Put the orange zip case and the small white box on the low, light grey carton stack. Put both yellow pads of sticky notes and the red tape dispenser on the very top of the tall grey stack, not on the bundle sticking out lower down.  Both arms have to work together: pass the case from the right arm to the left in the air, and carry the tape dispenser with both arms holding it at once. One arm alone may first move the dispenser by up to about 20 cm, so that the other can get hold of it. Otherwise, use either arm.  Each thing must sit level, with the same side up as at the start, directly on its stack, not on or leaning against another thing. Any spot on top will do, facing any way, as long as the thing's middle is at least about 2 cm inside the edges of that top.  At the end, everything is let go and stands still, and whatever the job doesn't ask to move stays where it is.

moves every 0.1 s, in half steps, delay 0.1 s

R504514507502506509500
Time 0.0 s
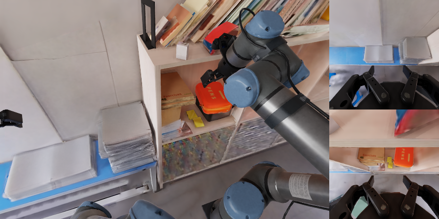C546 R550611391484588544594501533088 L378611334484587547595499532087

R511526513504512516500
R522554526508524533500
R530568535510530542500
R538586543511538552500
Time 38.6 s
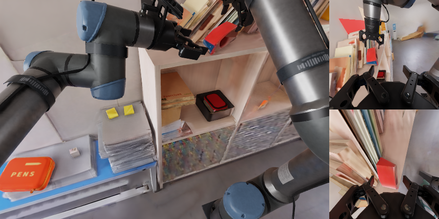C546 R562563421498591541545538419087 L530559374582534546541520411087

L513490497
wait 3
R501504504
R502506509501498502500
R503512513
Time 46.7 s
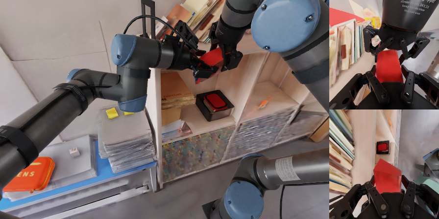C546 R542584381503591540534537414080 L538582378585533541536521409078

R406558457 L404558457
R405558459 L403558458500504500490
R405560461500502500490 L403560460
R403562467 L402562464
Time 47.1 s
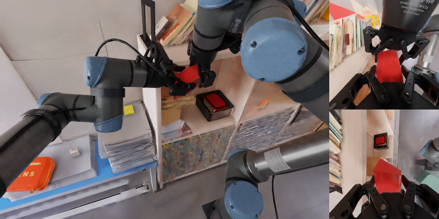C546 R527593374503591541533537413080 L522591371586533540534521408078

R402564471 L401564468500502500490
R401564476 L401566474
R404566481 L402568479
R402568487 L403570485500498500490
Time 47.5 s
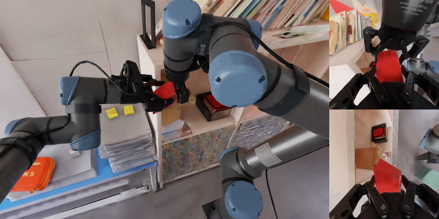C546 R509605368504591540532537413080 L504602366586533539533522408078

R403570491500496500490 L404572490500496500490
R404570502 L405574498498494499490
R405572508499494502490 L406576505
R408574522 L409576518
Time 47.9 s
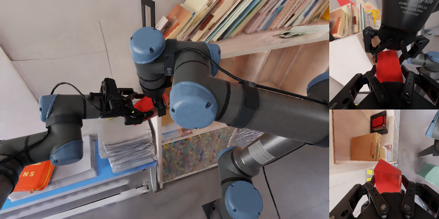C546 R489620367503591540534537414079 L485617365585534541535521409078

R410574530 L411576526
R416574544500502500490 L417578543
R421572552502504501490 L421576550500502500490
R428574562502508501490 L429576560500506500490
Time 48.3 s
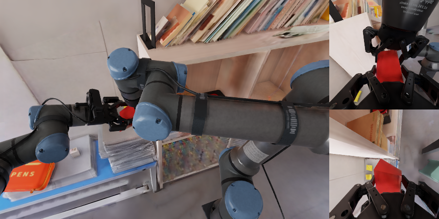C546 R474633374503592540534537413079 L469630371585533541535521409078

R431574567502510501490 L430578564500508500490
R436576570500510500490 L436580570500510500490
R440574571500510500490 L440580571500510500490
R444578572500510500490 L445582570498510499490
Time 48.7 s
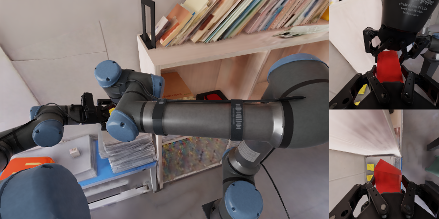C546 R463646385505591540529537412079 L459643382587534537531522407078

R447580571500510500490 L447586569498510499490
R454584565500510500490 L455590563498510499490
R460588560500508500490 L460592558500508500490
R472582542 L473586541
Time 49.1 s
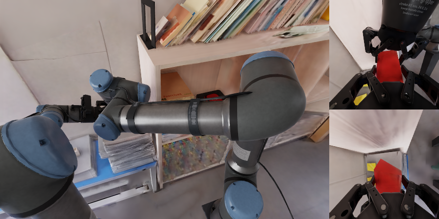C546 R454663398509591540523537410079 L449660396589534530524521405077

R480576530501504502490 L482580528500504500490
R493560513 L493564511
R497550505 L497554503
R500536500 L503540497
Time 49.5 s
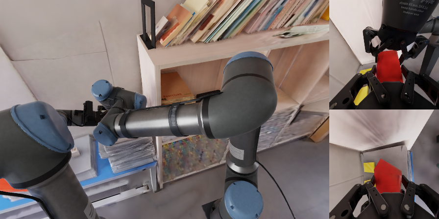C546 R451674401508591540522537410079 L446671399590534529522522405077

R500532500 L503536497
R500516500 L503522497
R500506500 L501510496
L501502496
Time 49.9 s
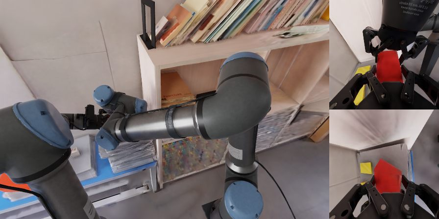C546 R451679401508591540522537410079 L446676399590534529522522405077

L501502496
L501502496
L501502496
L501502496
L501502496
R499498502500500500514 L501502496498500499514
R499498502500500500509 L501502496498500499510
R499498502500500500509 L501502496498500499510
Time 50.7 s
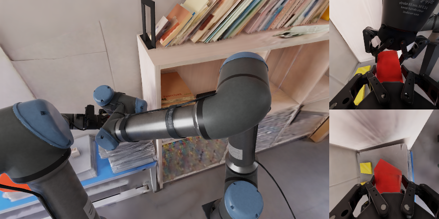C546 R451679401509591540522537410080 L446676399590534529522522405080

R499498502500500500505 L501502498
R499486496 L487496495
R497474489 L473490491
R495450478 L450478485
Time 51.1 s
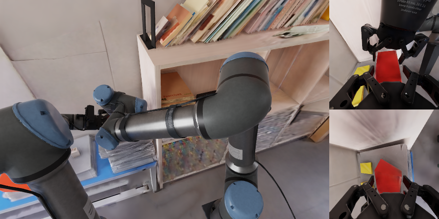C546 R452678401509591540522537410087 L446676398590534528522521405087

R492436473 L437468482
R492424467 L427458479
R492424467 L427452479
R494438474 L442460483
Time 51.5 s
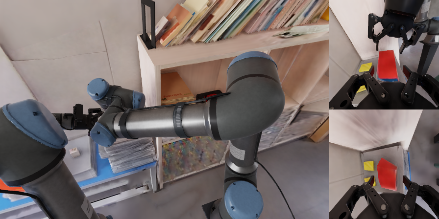C546 R450667396509591540522537410087 L435670395590534528522521405087

R494454482 L455470488
R496478491 L479486494
R497488495 L490494499
hold
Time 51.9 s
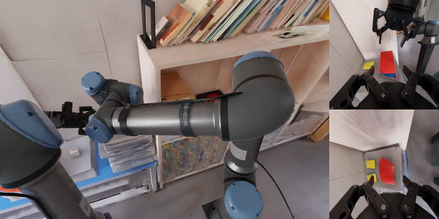C546 R450660393509591540522537410087 L428666393590534528522521405087

hold
hold
hold
hold
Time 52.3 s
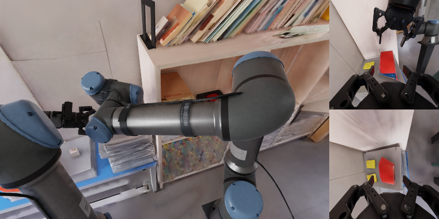C546 R450660393509591540522537410087 L428666393590534529522521405087

hold
hold
hold
hold
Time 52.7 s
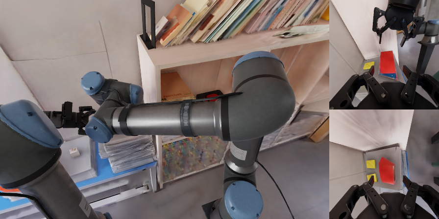C546 R450659393509591540522537410087 L428666393590534529522521405087

hold
hold
hold
hold
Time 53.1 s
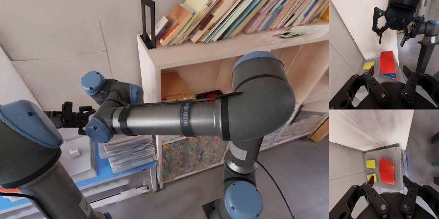C546 R450659393509591540522537410087 L428666393590534529522521405087

done
